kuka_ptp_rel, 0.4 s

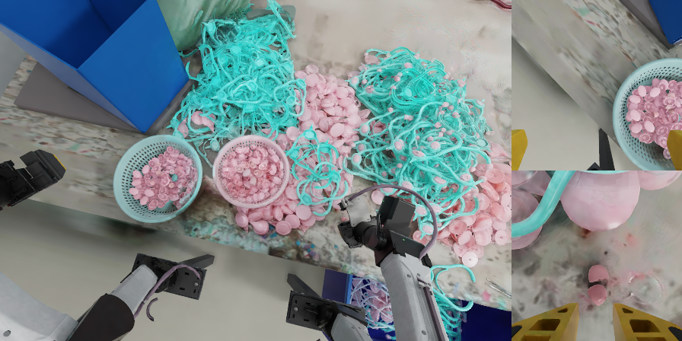R joints -11 80 40 -37 -8 -42, 252 -253 37, 25 10 -96, 52 -85 4, 21. L joints 58 76 98 -85 6 10, 160 450 310, 33 32 -89, 72 -69 1, 94. Camera 151 3 752, 27 6 -96, 22 -98 0

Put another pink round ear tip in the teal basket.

R: PTP_REL {A1 0.08, A2 0.39, A3 -0.54, A4 0.93, A5 0.02, A6 -0.36}
R: GRIP(20.5)
